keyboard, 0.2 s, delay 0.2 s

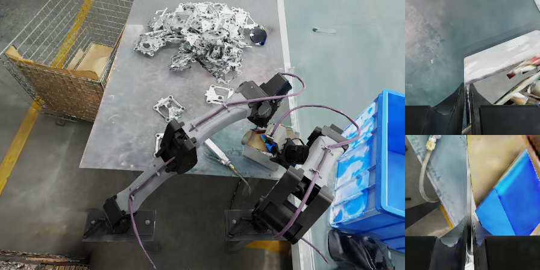R 252 768 342, -57 72 40, 49 -10 87, 4. L 224 760 476, 37 85 36, 76 -5 -65, 5. Camera 876, 2 87 49, 100 -2 0

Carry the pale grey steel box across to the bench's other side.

R> f4 s3 k1 x4 L> f1 s1 x5
